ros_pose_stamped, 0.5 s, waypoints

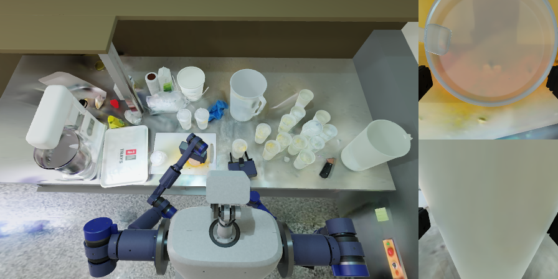R 500 -111 46, 98 18 -8, 18 -98 0, 82. L 465 145 31, -1 1 -100, -38 -93 -1, 82. Camera -3 37 1286, 43 2 -90, 2 -100 -1
right_pose: {position: {x: 0.5004, y: -0.1110, z: 0.0463}, orientation: {x: -0.734, y: -0.065, z: -0.674, w: 0.060}}
right_gripper: {position: 0.0820}
left_pose: {position: {x: 0.4651, y: 0.1454, z: 0.0306}, orientation: {x: -0.981, y: 0.191, z: 0.004, w: 0.004}}
left_gripper: {position: 0.0819}

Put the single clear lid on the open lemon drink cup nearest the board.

right_pose: {position: {x: 0.5038, y: -0.1101, z: 0.0463}, orientation: {x: -0.734, y: -0.063, z: -0.674, w: 0.056}}
left_pose: {position: {x: 0.4659, y: 0.1440, z: 0.0305}, orientation: {x: -0.981, y: 0.192, z: 0.003, w: 0.002}}
